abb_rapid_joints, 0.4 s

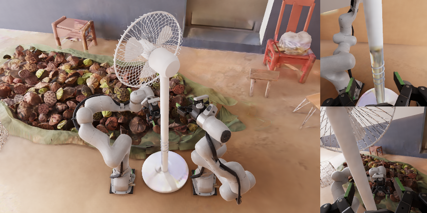R joints 29 -91 17 -125 10 119 18, 3 -103 821, 81 58 -11, 57 -81 -11, 88. L joints 69 70 -108 -139 -21 94 94, 150 23 450, -92 -37 -11, -38 93 1, 87. Camera -1169 -3 1999, 69 2 -72, 2 -100 0
T_ROB_R: MoveAbsJ [28.6,-90.7,16.6,-124.6,10.1,119.5,18.4], vmax, fine, tool0;
T_ROB_R: g_MoveTo 87.6;
T_ROB_L: MoveAbsJ [69.5,69.7,-108.4,-138.9,-21.0,94.3,94.0], vmax, fine, tool0;
T_ROB_L: g_MoveTo 87.5;

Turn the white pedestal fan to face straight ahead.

T_ROB_R: MoveAbsJ [29.9,-89.5,20.8,-122.6,9.6,114.5,20.6], vmax, fine, tool0;
T_ROB_R: g_MoveTo 87.4;
T_ROB_L: MoveAbsJ [76.4,71.4,-106.0,-145.6,-18.6,97.2,96.8], vmax, fine, tool0;
T_ROB_L: g_MoveTo 87.6;
